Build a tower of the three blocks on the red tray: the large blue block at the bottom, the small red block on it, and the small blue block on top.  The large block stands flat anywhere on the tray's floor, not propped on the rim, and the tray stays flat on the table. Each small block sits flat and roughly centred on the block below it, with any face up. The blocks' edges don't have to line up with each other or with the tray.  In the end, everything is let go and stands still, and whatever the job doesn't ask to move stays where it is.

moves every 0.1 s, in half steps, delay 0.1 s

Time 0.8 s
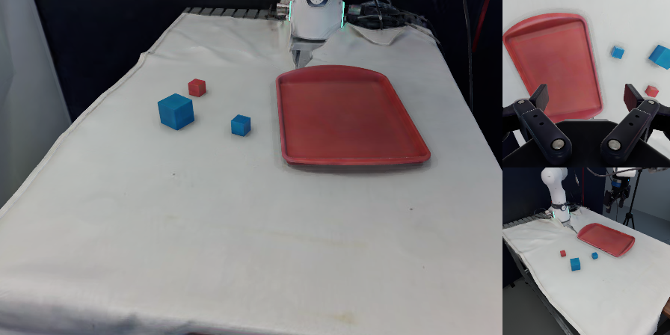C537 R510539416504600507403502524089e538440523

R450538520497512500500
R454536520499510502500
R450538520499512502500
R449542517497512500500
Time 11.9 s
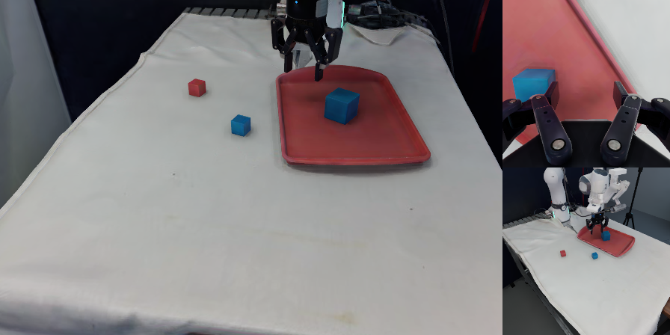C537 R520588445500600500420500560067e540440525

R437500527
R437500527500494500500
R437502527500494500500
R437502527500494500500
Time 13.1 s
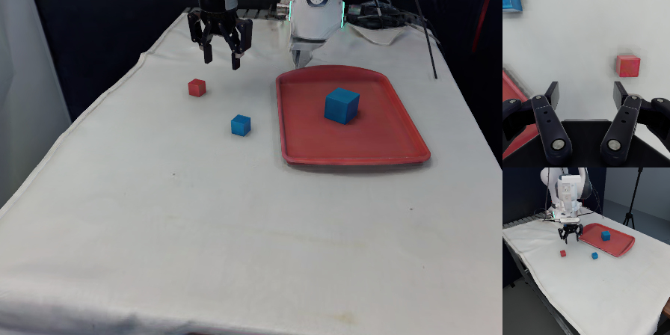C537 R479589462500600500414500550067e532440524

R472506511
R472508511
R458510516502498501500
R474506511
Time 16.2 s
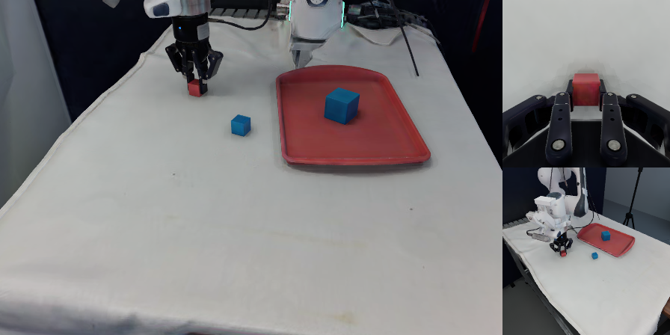C537 R465605468500600500412500548030e528451504

R500466500500500500471
R503458500500500500471
R503466502
R501486506
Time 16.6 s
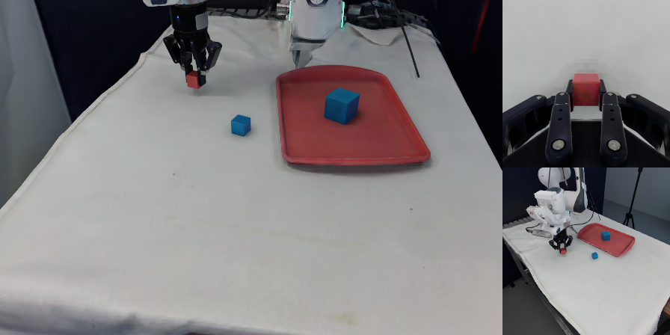C537 R465599467500600500412500548030e529448508

R503496502
hold
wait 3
R508482499
R516462495
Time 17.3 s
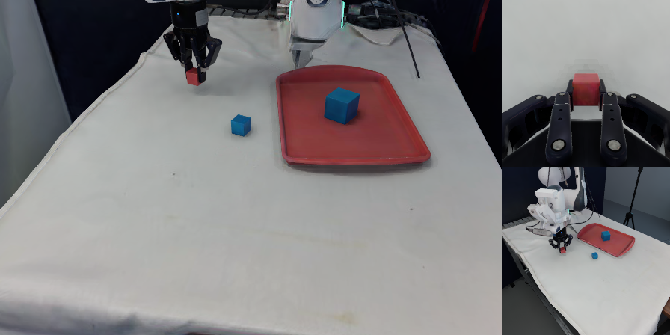C537 R465598468500600500412500548030e530446511

R539456485
R557466481
R560480481
R560486478
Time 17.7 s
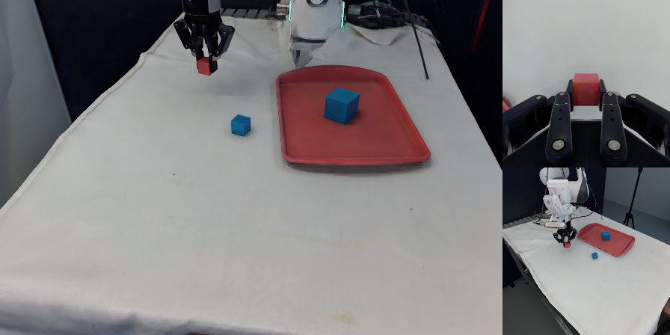C537 R474591464500600500412500548030e532442520

R557488478
R561492479500502500490
R563492477
R561492476
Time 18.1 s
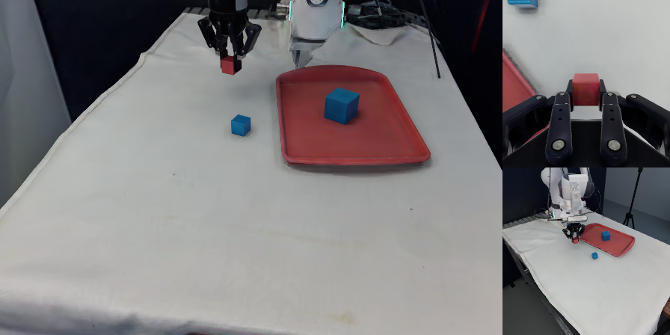C537 R487588459500600500413500548030e533440525

R559492475500502500490
R562492475
R564492476
R564492476500502500490
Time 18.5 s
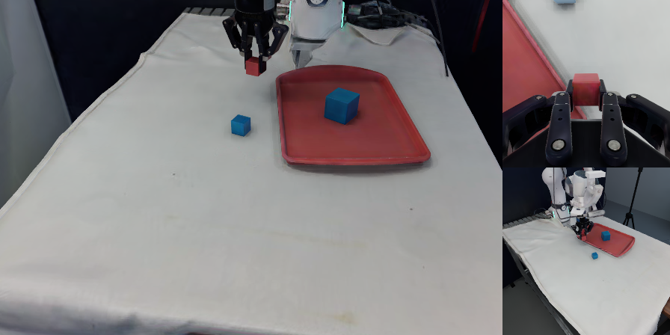C537 R500587454500600500413500549030e534439528

R563492477
R561492476
R562492475500502500490
R561492473
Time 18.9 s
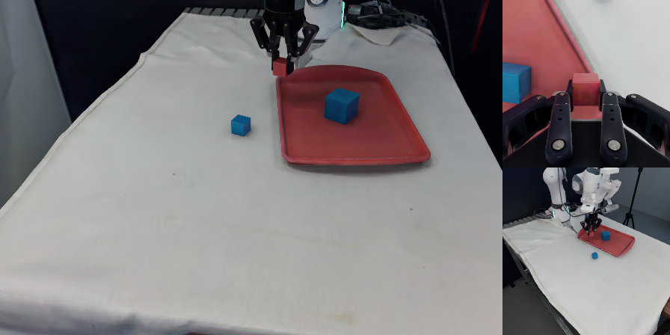C537 R514586449500600500413500550030e536439529

R562492475
R561492473
R562496475500502500490
R561502473
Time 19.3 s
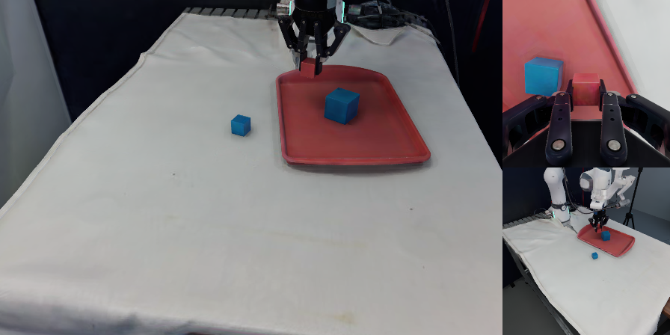C537 R527584443500600500414500551030e539439528

R555504477
R535502484
R523510487
R520516490
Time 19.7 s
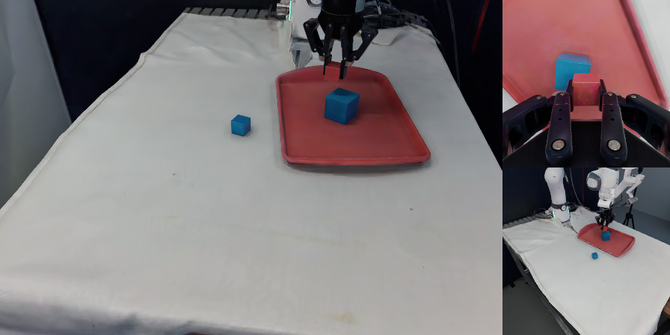C537 R537584440500600500414500551030e543440525

R524522488
R521516489
R512510491
R505510494
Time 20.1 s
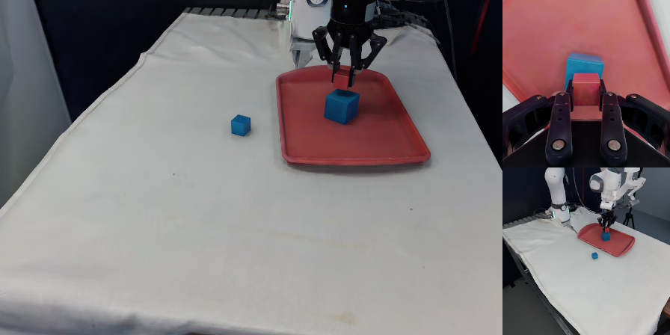C537 R541588438500600500414500551030e547441521

R502514497
R502516497
R501516496
R501514496
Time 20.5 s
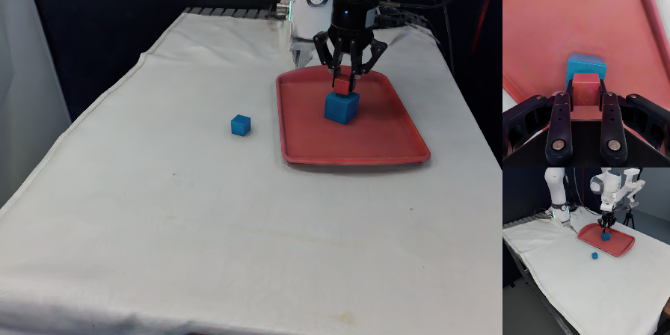C537 R541590438500600500414500551030e549442519

R500508497
hold
hold
hold
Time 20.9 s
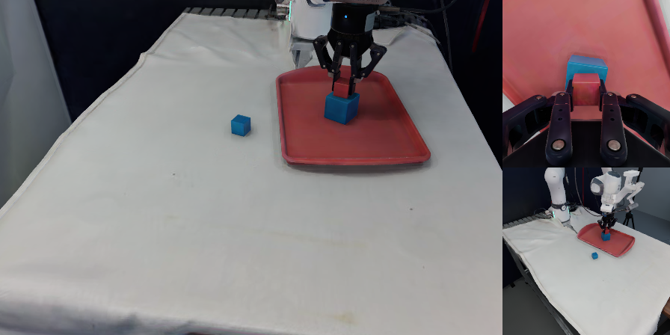C537 R541592438500600500414500551030e550443517

hold
R501500498500502500537
R501500498500502500537
R500500500500500500537
R500500500500500500528
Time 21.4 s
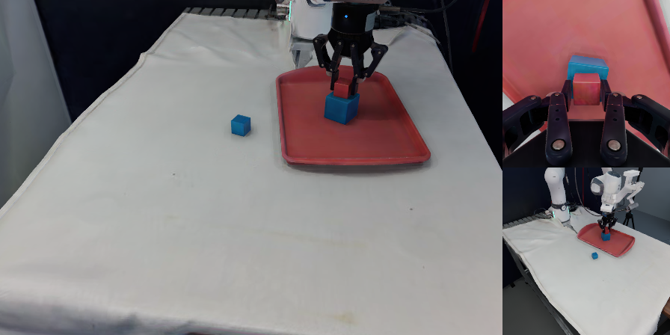C537 R542592437500600500414500552043e550443518

R497480500500500500519
R497458500500500500510
R478446496
R458452493
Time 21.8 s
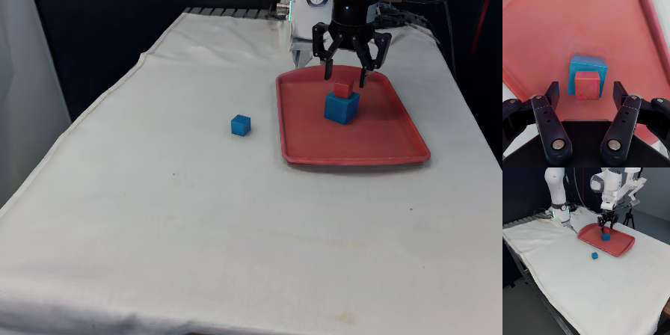C537 R541586437500600500414500551067e547441521

R436482489
R433498486
R435508486
R437510484
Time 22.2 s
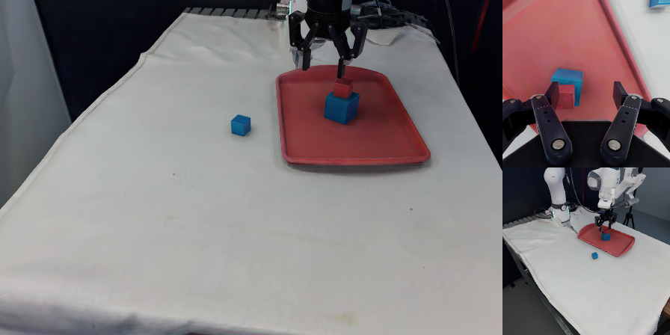C537 R528582435500600500414500552067e543440522

R435510483500498500500
R437514484
R435514483
R438514483501498498500
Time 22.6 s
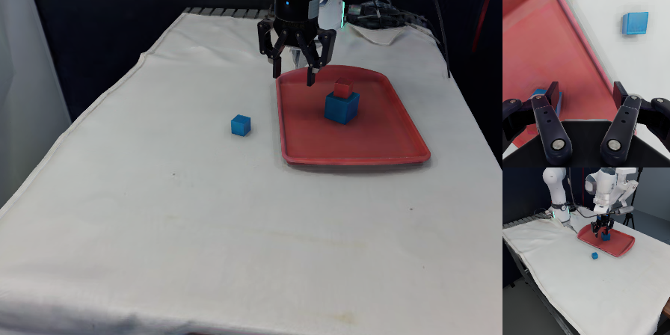C537 R514585431500600500414500551067e544443516

R438512483
R437516484
R447518484500498500500
R457520487
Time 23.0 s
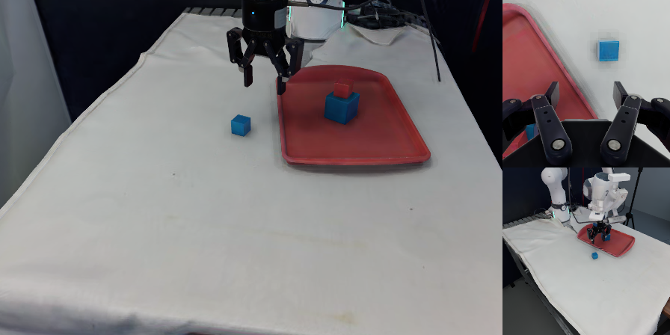C537 R501587428500600500414500550067e543447509

R466516489
R480508493
R486512495
R491516496
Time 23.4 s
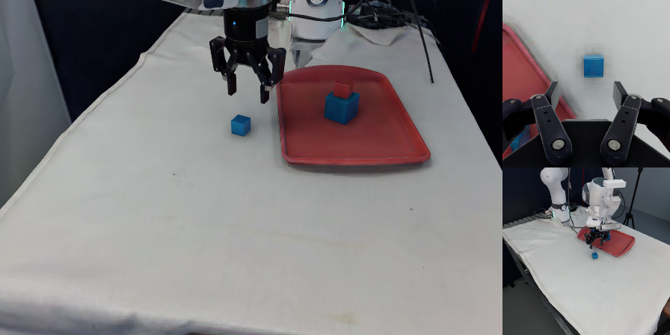C537 R494590427501600500413500550067e542450503

R486520495
R488514496
R492510494
R491512496
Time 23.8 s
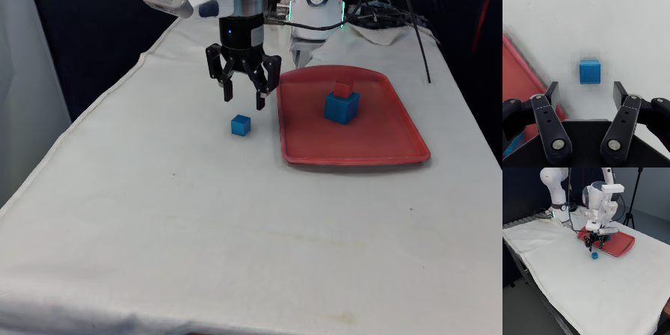C537 R493593426501600501413500550067e542452500

R490514497
R490512497
R495504496
R498502496
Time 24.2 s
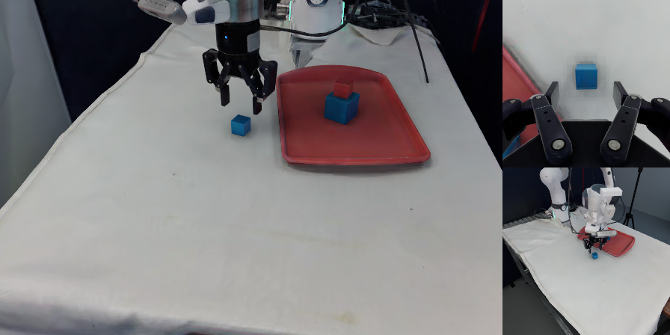C537 R491595426501600501413500550067e541453499

hold
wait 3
R498518499
R498536499
R498544499
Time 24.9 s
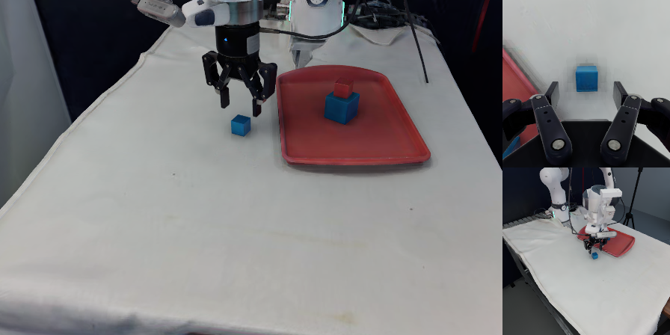C537 R491598426501600500413500550067e541454497

R500538497
R501520496
R498512499
R500506500500498500460
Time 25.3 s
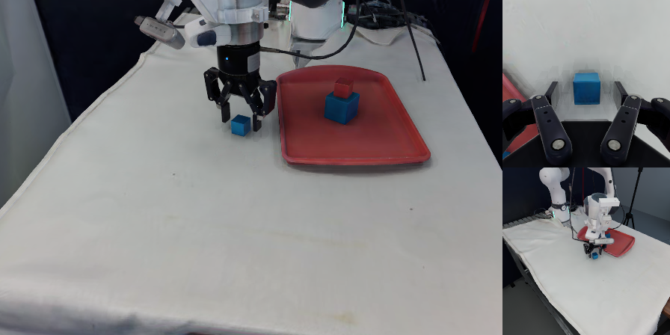C537 R491605426501600501413500550067e541458493

R501504498500498500460
R501502498499500502460
R498500499499500502460
R499500502500500500460
